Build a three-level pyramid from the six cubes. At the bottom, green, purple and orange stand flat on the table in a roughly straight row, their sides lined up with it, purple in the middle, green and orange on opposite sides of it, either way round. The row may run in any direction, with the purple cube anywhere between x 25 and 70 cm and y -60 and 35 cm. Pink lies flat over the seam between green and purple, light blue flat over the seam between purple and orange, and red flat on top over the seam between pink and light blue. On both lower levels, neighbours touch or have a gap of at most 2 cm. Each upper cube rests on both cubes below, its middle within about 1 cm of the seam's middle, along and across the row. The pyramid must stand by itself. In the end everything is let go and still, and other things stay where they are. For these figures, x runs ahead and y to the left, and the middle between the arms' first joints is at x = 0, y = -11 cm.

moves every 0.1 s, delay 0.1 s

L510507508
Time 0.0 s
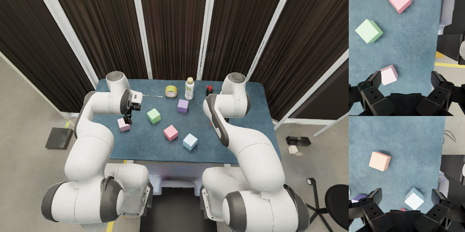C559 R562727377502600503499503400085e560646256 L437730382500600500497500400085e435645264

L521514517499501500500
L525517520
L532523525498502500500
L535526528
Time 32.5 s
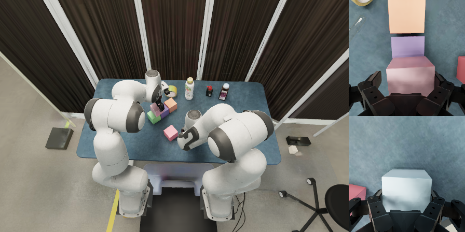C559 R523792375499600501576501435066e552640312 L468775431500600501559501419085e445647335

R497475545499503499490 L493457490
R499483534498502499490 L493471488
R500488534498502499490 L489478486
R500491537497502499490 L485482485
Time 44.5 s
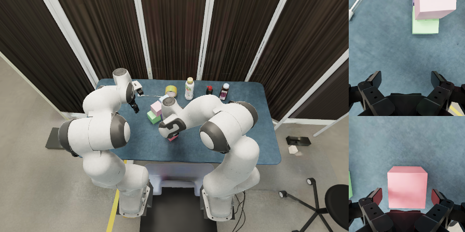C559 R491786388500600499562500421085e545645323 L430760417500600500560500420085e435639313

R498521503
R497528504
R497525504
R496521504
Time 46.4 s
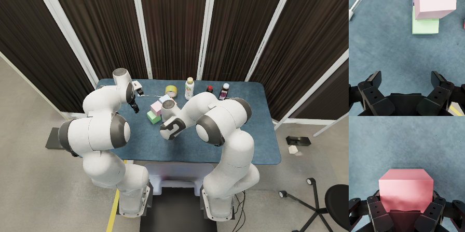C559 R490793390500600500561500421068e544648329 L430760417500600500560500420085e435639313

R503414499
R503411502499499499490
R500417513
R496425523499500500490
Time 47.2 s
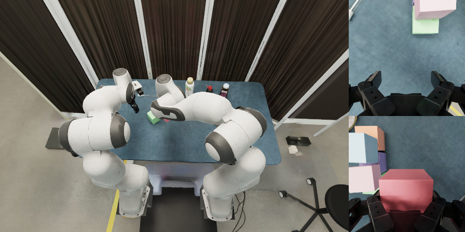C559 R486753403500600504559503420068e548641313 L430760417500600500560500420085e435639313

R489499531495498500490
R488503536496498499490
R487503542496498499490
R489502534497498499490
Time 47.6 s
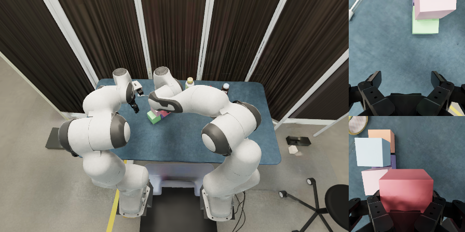C559 R482752413500600503559502420068e547644321 L430760417500600500560500420085e435639313

R489504534497499499490
R489505532497499499490
R489504530497499499490
R489504527497499499490
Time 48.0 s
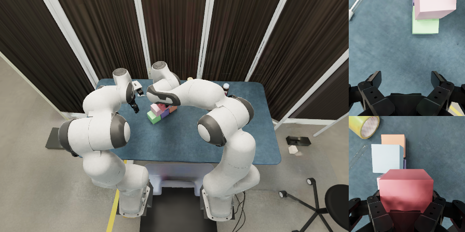C559 R479753424500600502560502420068e544648330 L430760417500600500560500420085e435639313

R490503523
R492501515
R494503510
R495503507
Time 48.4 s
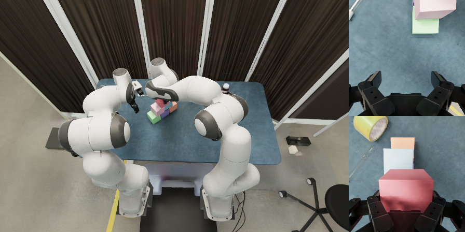C559 R477755431499600501560501420068e543653337 L430760417500600500560500420085e435639313

R497504505
R497504505
R498504504
R498504504
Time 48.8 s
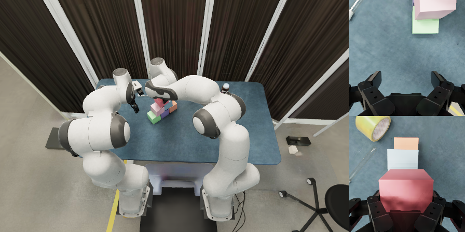C559 R476757433499600501560501420068e542655340 L430760417500600500560500420085e435639313

R498503504
R498501502
hold
R499497499
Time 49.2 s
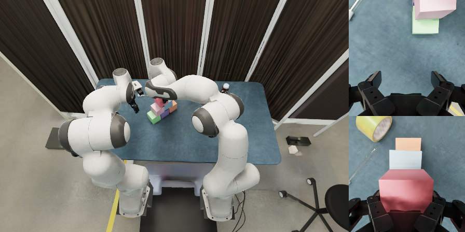C559 R475759434500600501560501420068e541656342 L430760417500600500560500420085e435639313

R500496498
R501496498
R501498499
R501499499
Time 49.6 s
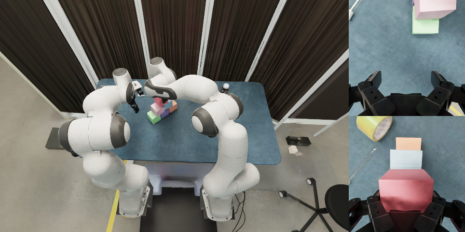C559 R475759434500600500561500420068e541657342 L430760417500600500560500420085e435639313

hold
hold
hold
R501500498
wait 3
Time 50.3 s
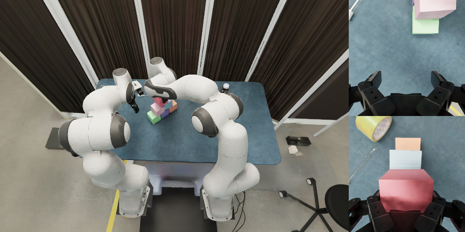C559 R475759434500600500560499420068e541657342 L430760417500600500560500420085e435639313

R500501499500502500490
R499502499500503500490
R499504499500503500490
R499505500
R499506500
R500507501
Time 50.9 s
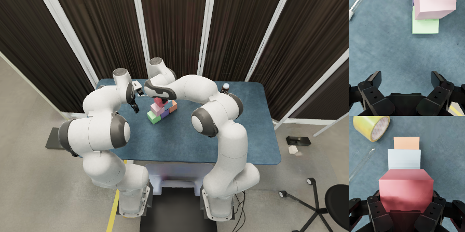C559 R475759434501600499559499419068e540657342 L430760417500600500560500420085e435639313

R500506501
R499504502
R499503502501500501517
R499501502501500501517
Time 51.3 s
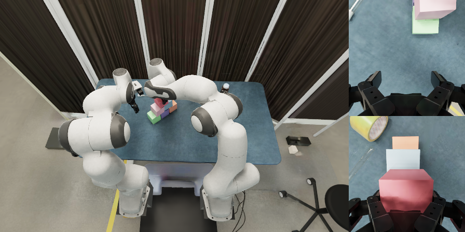C559 R475761434501600498558498419068e540658343 L430760417500600500560500420085e435639313

R499501502501500501517
R499501502501500501512
R499501502
R499501502
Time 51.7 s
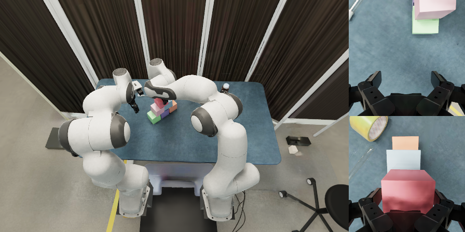C559 R475761434501600498558498419085e540658343 L430760417500600500560500420085e435639313

R498501502
R498501502
R499501501
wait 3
R499478501
R499456500
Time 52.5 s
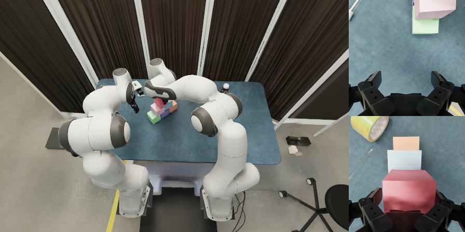C559 R475761434501600499558499419085e540657342 L430760417500600500560500420085e435639313

R502437496
R506424489499498500500
R507431483498497500500
R507442480498496501500
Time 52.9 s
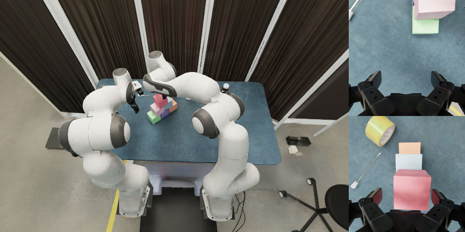C559 R475746436501600502558501418085e541655339 L430760417500600500560500420085e435639313

R505465482497497501500
R504483485496497501500
R503495487496498501500
R502500488496498501500
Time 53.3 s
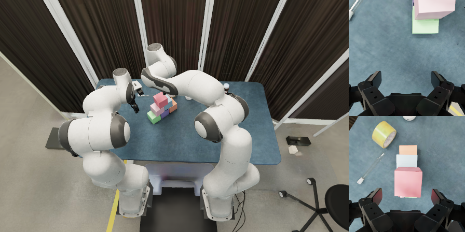C559 R476735434501600503559502419085e542651334 L430760417500600500560500420085e435639313

R501500489496498501500
R501500489496498501500
R501499489496498501500
R501499489496498501500
R501499489496498501500
R501499489496498502500
R501499489496498502500
R501499491497498501500
R502499492497498501500
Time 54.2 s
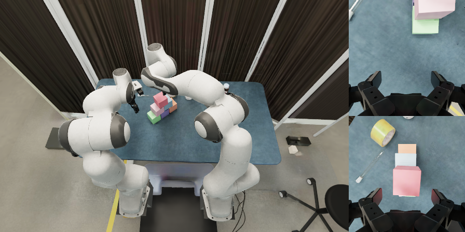C559 R476735434501600502559501419085e542651334 L430760417500600500560500420085e435639313

R502499492497499501500
R502499493
R502498493
R502498493
R502498493
R501498493
R501498493
R501498493
R501498493
R501498493
R502498495
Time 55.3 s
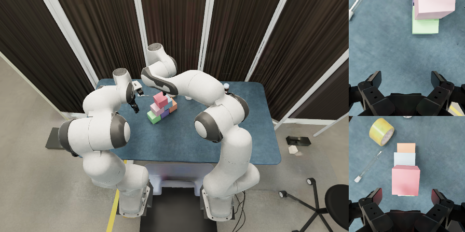C559 R476735433501600500559500420085e543651335 L430760417500600500560500420085e435639313

R502498496
R502498497
R501498498
R501498498
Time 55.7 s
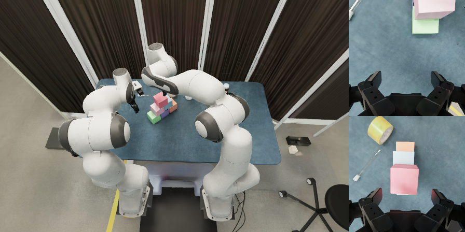C559 R476735432500600499560499420085e543651335 L430760417500600500560500420085e435639313

R501498498
R501498498
R502498498
R502498498
R502498498
R501499498
R501500498
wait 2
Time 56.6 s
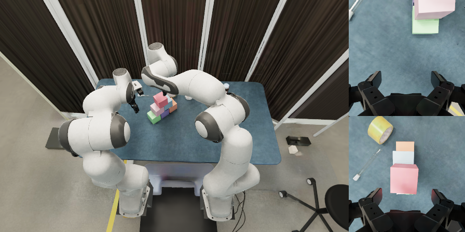C559 R476735432500600499560499420085e543651334 L430760417500600500560500420085e435639313

hold
hold
hold
hold
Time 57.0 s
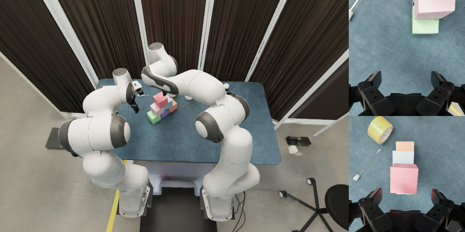C559 R476735432500600499560499420085e543651334 L430760417500600500560500420085e435639313

done
